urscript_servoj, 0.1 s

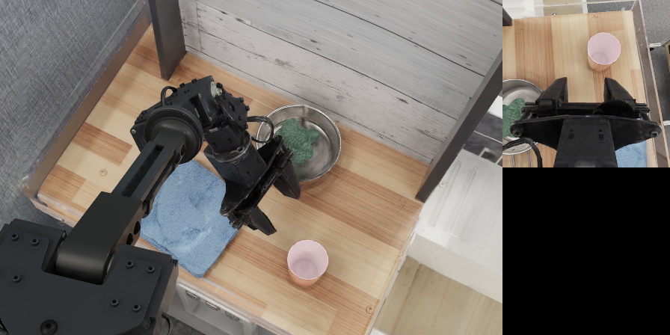R joints 16 17 23 -31 68 -55, 288 -2 75, -7 -53 -84, -100 7 4, 40. Camera 71 -97 766, 33 19 -93, 49 -87 0
servoj([0.2799, 0.3044, 0.3972, -0.5437, 1.1894, -0.9602])
rq_move(72)

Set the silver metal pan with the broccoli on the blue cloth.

servoj([0.2520, 0.3596, 0.2177, -0.3117, 1.1331, -1.1963])
rq_move(73)
